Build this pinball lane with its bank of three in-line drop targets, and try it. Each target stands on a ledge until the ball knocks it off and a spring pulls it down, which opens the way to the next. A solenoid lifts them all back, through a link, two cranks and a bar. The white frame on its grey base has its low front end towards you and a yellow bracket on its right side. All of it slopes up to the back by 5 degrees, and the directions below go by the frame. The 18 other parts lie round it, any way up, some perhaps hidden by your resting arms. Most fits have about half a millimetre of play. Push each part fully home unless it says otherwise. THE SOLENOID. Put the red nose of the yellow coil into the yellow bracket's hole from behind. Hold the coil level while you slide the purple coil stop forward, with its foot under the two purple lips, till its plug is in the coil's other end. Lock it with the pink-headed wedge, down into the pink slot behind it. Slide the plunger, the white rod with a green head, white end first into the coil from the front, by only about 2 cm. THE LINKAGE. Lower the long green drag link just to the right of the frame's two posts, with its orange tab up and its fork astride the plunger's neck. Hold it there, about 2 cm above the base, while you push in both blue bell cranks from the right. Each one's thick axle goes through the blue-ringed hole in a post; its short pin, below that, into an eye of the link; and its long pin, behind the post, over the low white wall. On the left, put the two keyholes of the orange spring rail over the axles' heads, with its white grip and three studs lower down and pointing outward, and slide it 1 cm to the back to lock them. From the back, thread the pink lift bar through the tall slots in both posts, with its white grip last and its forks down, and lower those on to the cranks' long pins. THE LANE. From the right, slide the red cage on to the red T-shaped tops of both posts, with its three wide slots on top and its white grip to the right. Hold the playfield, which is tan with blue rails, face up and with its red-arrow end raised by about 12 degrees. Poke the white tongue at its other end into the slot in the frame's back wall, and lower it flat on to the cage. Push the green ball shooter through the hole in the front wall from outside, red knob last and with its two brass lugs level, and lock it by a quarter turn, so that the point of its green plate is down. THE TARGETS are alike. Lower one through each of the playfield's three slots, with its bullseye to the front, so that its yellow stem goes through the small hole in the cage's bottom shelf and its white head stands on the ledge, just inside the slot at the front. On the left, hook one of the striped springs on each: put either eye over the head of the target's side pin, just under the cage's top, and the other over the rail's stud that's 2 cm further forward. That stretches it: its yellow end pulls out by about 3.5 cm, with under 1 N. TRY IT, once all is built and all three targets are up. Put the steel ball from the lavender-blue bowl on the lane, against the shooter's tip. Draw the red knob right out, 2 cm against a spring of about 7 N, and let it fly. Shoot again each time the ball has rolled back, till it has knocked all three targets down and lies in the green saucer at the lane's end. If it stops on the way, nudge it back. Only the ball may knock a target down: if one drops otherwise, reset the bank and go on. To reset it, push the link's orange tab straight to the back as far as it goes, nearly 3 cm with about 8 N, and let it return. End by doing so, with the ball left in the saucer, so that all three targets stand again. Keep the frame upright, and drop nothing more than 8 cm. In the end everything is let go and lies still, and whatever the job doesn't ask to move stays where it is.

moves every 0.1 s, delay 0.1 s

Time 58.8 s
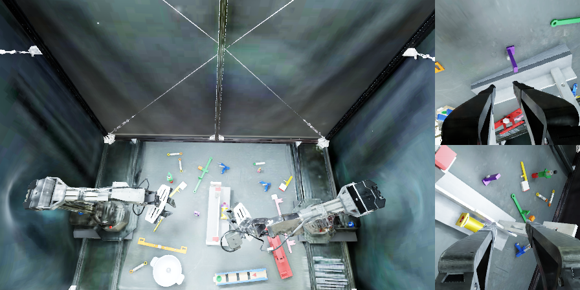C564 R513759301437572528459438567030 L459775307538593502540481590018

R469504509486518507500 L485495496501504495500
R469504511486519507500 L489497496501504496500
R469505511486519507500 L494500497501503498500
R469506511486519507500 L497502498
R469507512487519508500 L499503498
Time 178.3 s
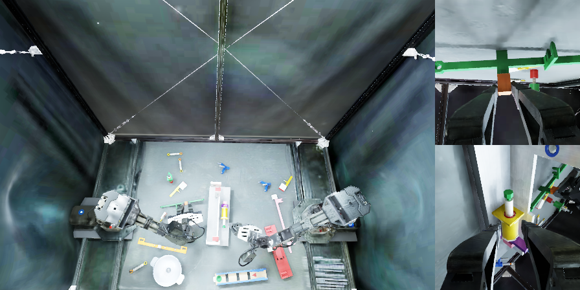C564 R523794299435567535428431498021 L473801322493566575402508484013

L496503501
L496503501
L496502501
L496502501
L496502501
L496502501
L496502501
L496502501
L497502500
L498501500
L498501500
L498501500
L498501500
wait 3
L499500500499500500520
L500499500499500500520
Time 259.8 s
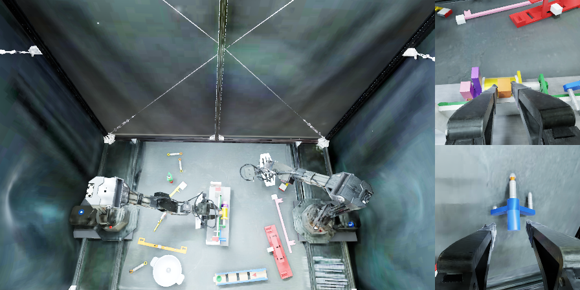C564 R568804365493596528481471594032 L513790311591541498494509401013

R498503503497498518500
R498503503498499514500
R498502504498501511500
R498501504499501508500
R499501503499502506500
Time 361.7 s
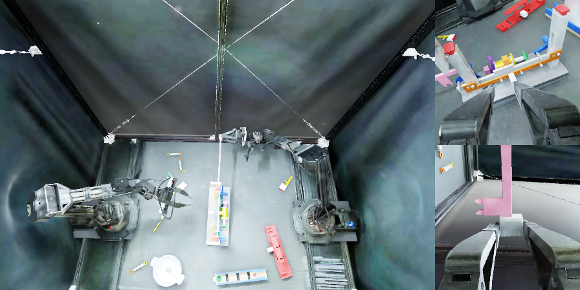C564 R509773398400503492498401490023 L481764316591538481470525408020

R499500491
R499500493
R500500495
R501501496
R500501495
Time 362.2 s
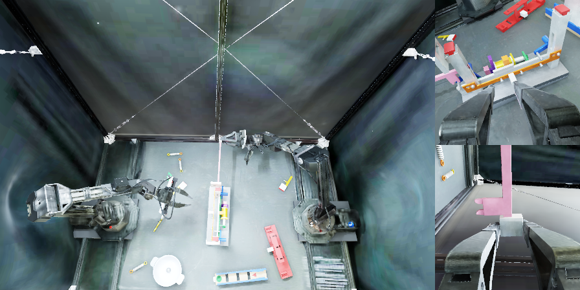C564 R509773394400502491498401490023 L481764316591538481470525408020

R500501497
hold
hold
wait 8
R500500498
R500501495
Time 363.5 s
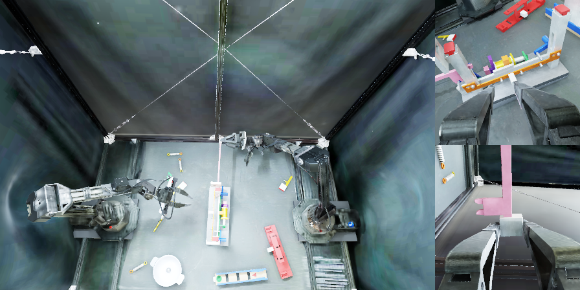C564 R509773393400503491498401490023 L481764316591538481470525408020

R500500495
R499500494
R499500492
R498500492
R498501495
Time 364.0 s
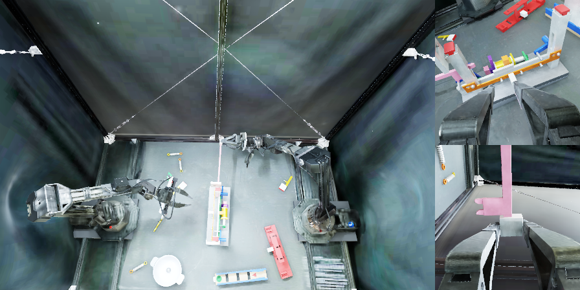C564 R509773391400502492498401490023 L481764316591538481470525408020

R498501497
R499501498
R499501498
R499501498
R499501498
R499501498
R499501498
R499500498
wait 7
R499501491
R498501483
R498503477
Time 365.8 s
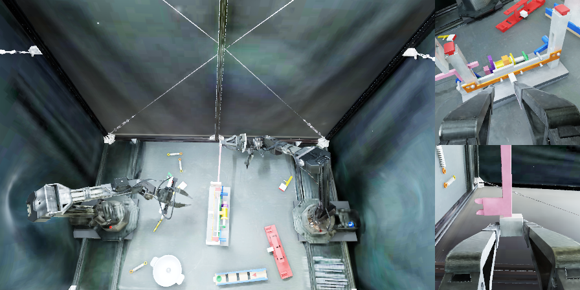C564 R509774389400502491498401490023 L481764316591538481470525408020

R498503476
R499505477
R499506478500500501490
R499508479
R499508478
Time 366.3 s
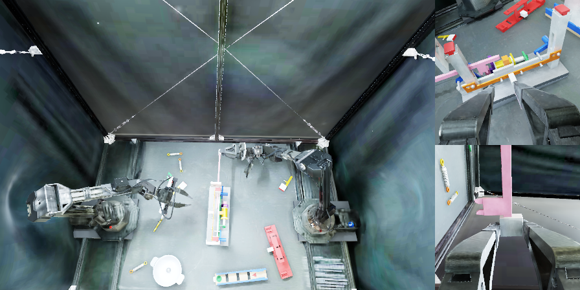C564 R508775378400502490499401490023 L481764316591538481470525408020

R499507478
R499507477
R500505477
R500505477
R500504485
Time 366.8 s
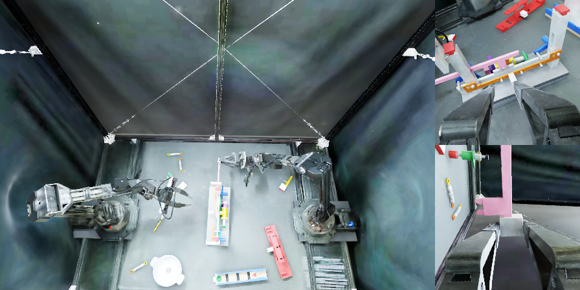C564 R507778368400501490500401489023 L481764316591538481470525408020

R500503487
R501504488
R500503487
R500503490
R500504492
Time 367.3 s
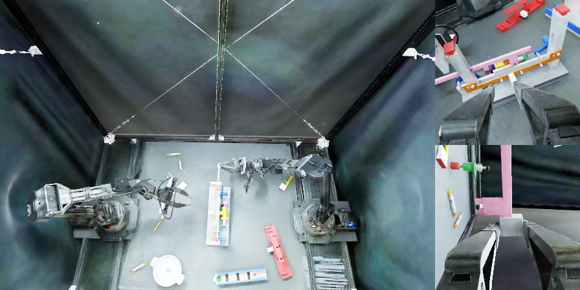C564 R507778362400501490500401490023 L481764316591538481470525408020

R501504493
R500504493
R500503493
R500503492
R501503493
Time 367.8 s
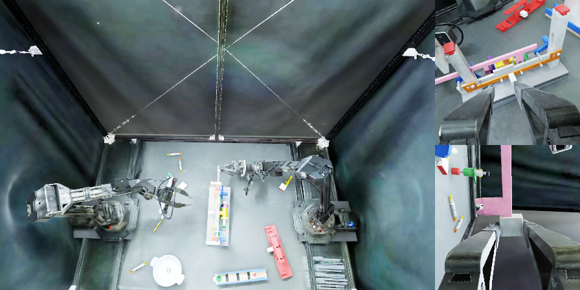C564 R507778359400501490500401490023 L481764316591538481470525408020

R501504495
R501503498
R501503500
R501504499
R501504499
R500503500
R501504500
R500504499
R500504499
R501504500
R501504500
R501504501
R501504500
R501504496
R500504493
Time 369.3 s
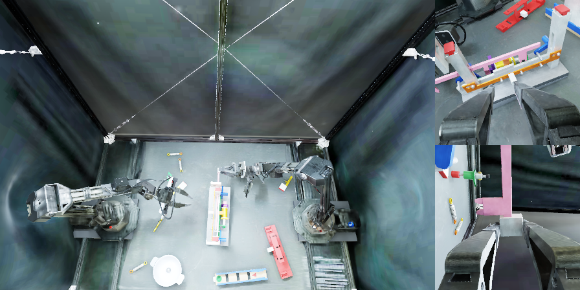C564 R507778357400501491500401490023 L481764316591538481470525408020

R500504494
R500503493
R501503494
R500504493
R500504493
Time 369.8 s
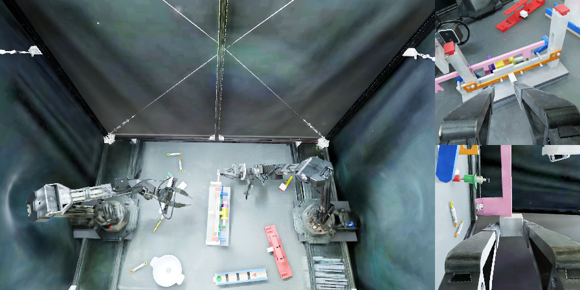C564 R507778354400501490500401490023 L481764316591538481470525408020

R500504493
R500503493
R500503495
R501503498
R501503499
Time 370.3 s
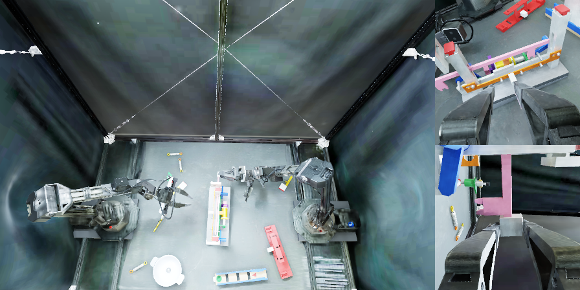C564 R506778352400501491500401490023 L481764316591538481470525408020

R501503500
R501504500
R501504500
R501504500
R501504500
R501504500
R500504500
R500504500
R500504500
R500504500
R500504500
R500503499
R500503499
R500503499
R501503500
R501503500
R500503500
R500503500
R500503500
R500502500
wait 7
R500500498
R500501496499500499490
R500502494
R500501493
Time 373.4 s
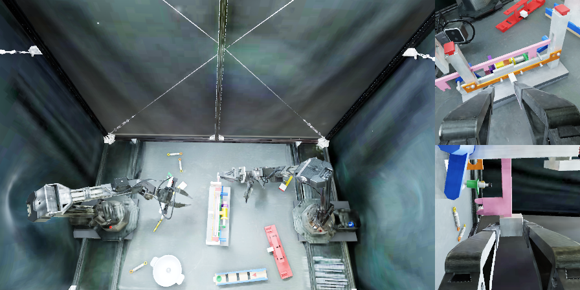C564 R506780351400502491499400490023 L481764316591538481470525408020

R500499495
R501498497
R501497499
R500497500
R501497500
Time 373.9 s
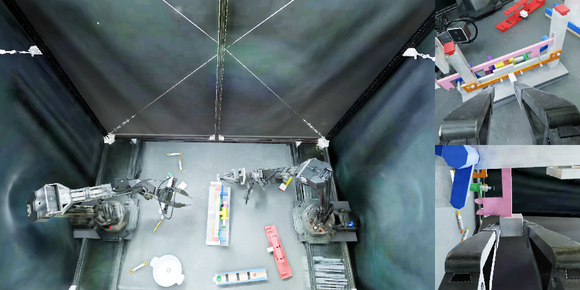C564 R506781349400502491498400491023 L481764316591538481470525408020

R501497500
R501497500
R501497500
R501497500
R501497500
R500497500
R500497500
R500497500
R500498497
R500498494
R500499493
R499498492
R499498489
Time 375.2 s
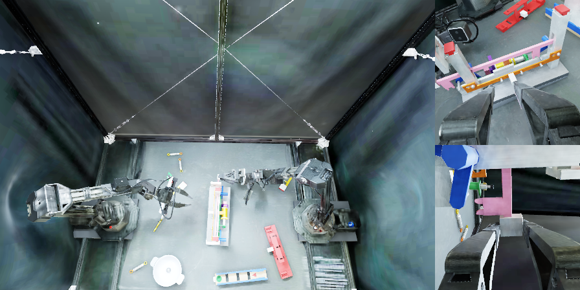C564 R507780349400502492499400491023 L481764316591538481470525408020

R499499487
R499498487
R498498488
R499499488501497500490
R498498488500497500490
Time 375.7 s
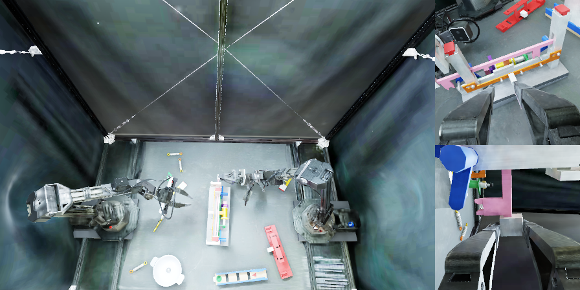C564 R507780349400502494499400490023 L481764316591538481470525408020

R499499490500497500490
R499500489500497500490
R499500489500497500490
R499500489500497500490
R499500490500497500490
R499500490500497500490
R499500490500497500490
R498499489500497500490
R499500489500497500490
R499500490500497500490
R499499490500497500490
R499499490500497500490
R499500490500497500490
R500499494
R501497498500499500490
R502497497
R502497497
R501496497
R499495497
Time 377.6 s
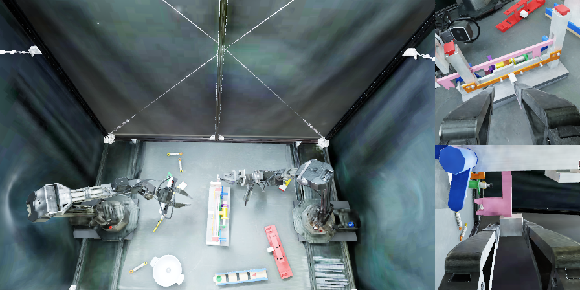C564 R507780349400502494498401490023 L481764316591538481470525408020

R498497497
R496497497
R497500497
R497501498
R498503497
R499503497
R501502497
R502502497
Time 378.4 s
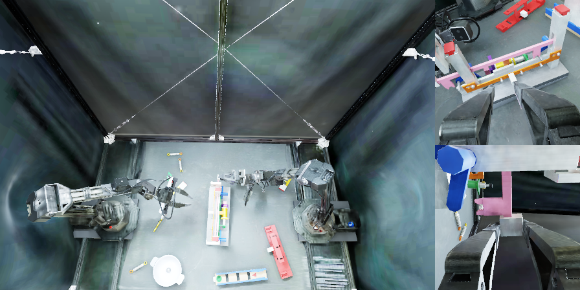C564 R507780349400502494499401490023 L481764316591538481470525408020

R502500497
R502498497
R502498498
R502499498
R501499497
R501499497
R501499497
R502499498
R502499498
R501499497
R501499496
R501499497
R502499497
R502499498
R502499498
R501499497
R501499496
R501499497
R502499498
R502499498
R501499497
R501499496
R501499497
R502499498
R501499495
R500499492
R499500490
R499500489
R499500488
R499501488
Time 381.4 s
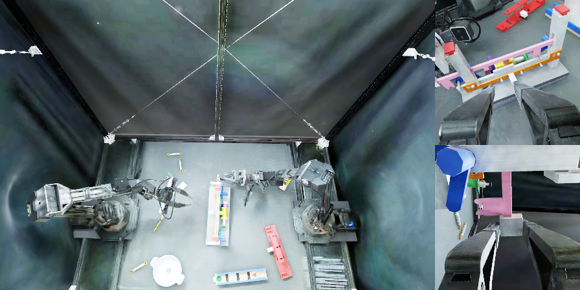C564 R507780349400502496499401490023 L481764316591538481470525408020

R498500488500497500490
R498500488500497500490
R499501488500497500490
R498500488500497500490
R499500488500497500490
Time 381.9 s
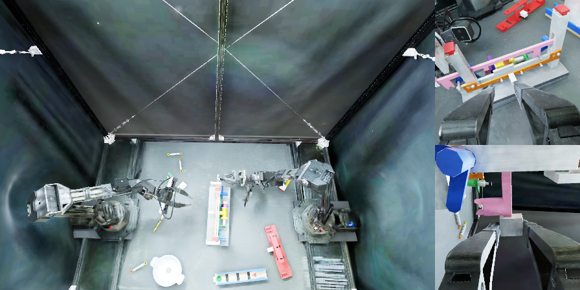C564 R507780349400502496499401490023 L481764316591538481470525408020

R498500488500496500490
R499500488500496500490
R498500488500496500490
R498500488500496500490
R498500488500496500490
R498500488500496500490
R498500488500496500490
R498500492500497500490
R498499496
R499499498
R499500501500498499490
R499499502
R499499504
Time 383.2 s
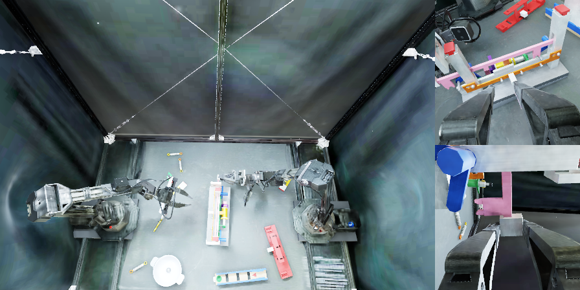C564 R507780349400502495498401490023 L481764316591538481470525408020

R499498507
R499498509
R500498509
R500498508
R500498508
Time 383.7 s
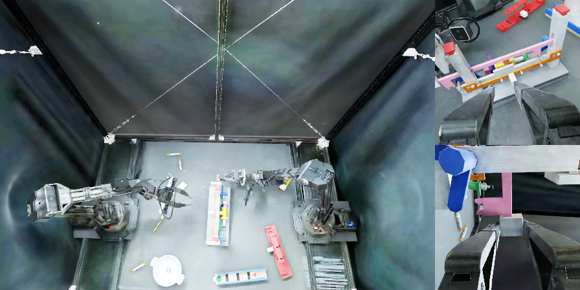C564 R506780348400503493498401489023 L481764316591538481470525408020

R499498507
R500498508
R500498508
R500498508
R500498508
R500498508
R499498507
R499499504
R499499502
R499499502
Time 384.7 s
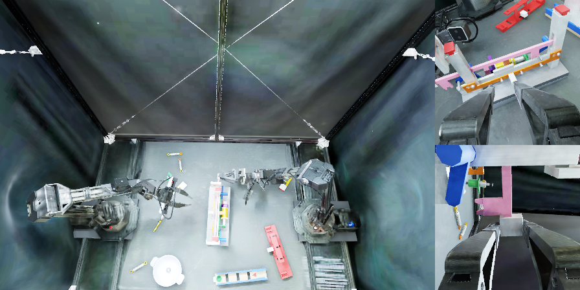C564 R507779350400503493498401489023 L481764316591538481470525408020

R499499502
R499499502
R499499502
R499499502
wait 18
R500500502
R500500503500499500490
R500500502
R500500502
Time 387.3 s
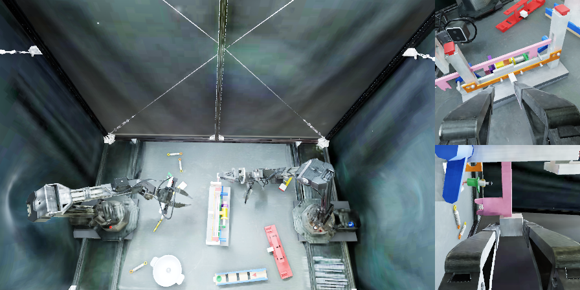C564 R506779351400503493498401490023 L481764316591538481470525408020

hold
R501500502
R501501502
R501501502
hold
hold
R501500502
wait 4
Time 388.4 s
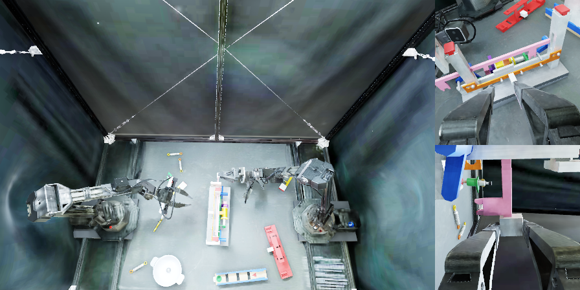C564 R506779351400502493498401490023 L481764316591538481470525408020

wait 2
R500501497
R500501494
R500501492
R500501493
R500501493
R500500493
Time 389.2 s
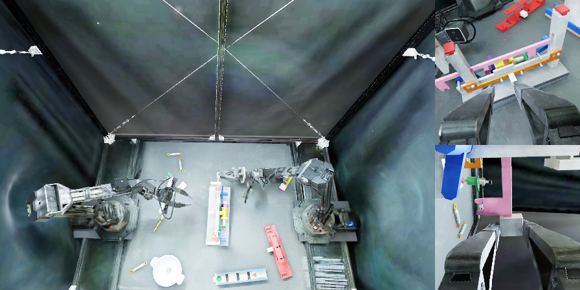C564 R506779351400502494498401490023 L481764316591538481470525408020

R500500493
R500501493
R500500493
R500501493
R500500494
R500500496
hold
